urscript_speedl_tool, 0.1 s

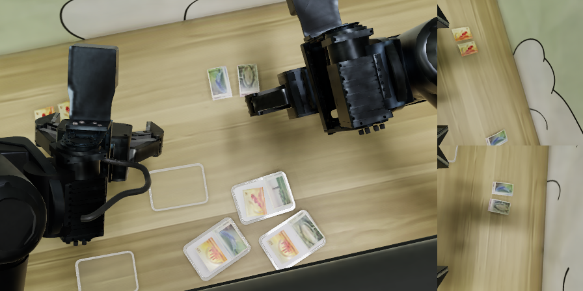R 99 772 208, -14 97 18, 96 9 28, 107. L -145 769 168, -6 87 49, 99 11 -7, 107. Camera 897, 0 98 18, 100 0 0

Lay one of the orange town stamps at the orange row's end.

speedl(in_tool([-0.079, -0.042, 0.033, -0.05, -0.27, 0.01]), a=5) # right
rq_move(0) # right
speedl(in_tool([-0.021, 0.102, -0.034, -0.20, -0.19, 0.12]), a=5) # left
rq_move(0) # left
